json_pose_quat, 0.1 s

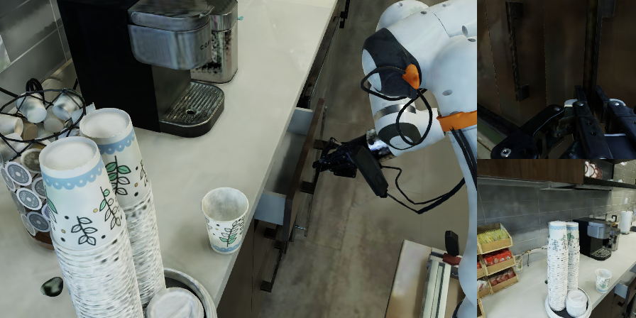R 409 -442 -120, 77 11 -62, 62 7 78, 14. Camera 206 526 763, 32 -68 -66, -91 -42 0
{"arm": {"position": [0.409, -0.442, -0.120], "rotation": [0.283, 0.598, 0.675, 0.328], "gripper": 0.014}}

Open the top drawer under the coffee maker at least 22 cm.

{"arm": {"position": [0.346, -0.451, -0.121], "rotation": [0.277, 0.600, 0.680, 0.318], "gripper": 0.000}}
